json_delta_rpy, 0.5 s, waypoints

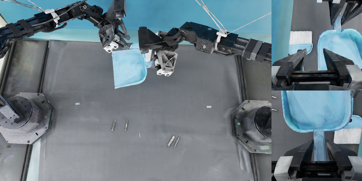R 195 -33 154, -4 41 -91, 100 9 -1, 24. L 265 66 180, -8 -68 -73, -99 -4 15, 38. Camera -180 10 881, 34 2 -94, 4 -100 -1

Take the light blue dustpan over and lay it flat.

{"right": {"grip": 0.00}, "left": {"position": {"x": -7.7, "y": -9.0, "z": -26.0}, "rotation": {"roll": 1.2, "pitch": 1.8, "yaw": 0.9}, "grip": 0.56}}
